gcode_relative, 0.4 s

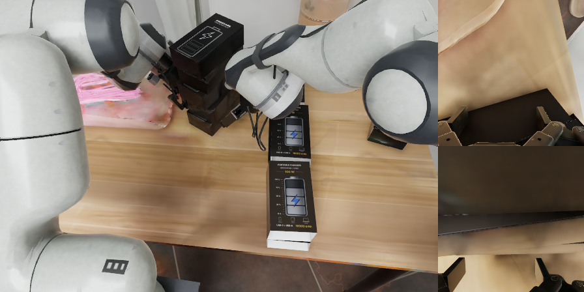R 574 170 26, 13 55 -83, 87 -47 -17, 88. L 644 274 27, 2 -59 -81, 82 -45 35, 88. Camera -47 51 780, 55 15 -82, 16 -98 -8

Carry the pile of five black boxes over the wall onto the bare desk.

T1 G91 G1 X5.8 Y12.6 Z5.1 A0.8 B-0.6 C0.0 S87.8
T2 G91 G1 X-10.3 Y-17.4 Z0.5 A-1.4 B1.1 C-1.1 S87.8
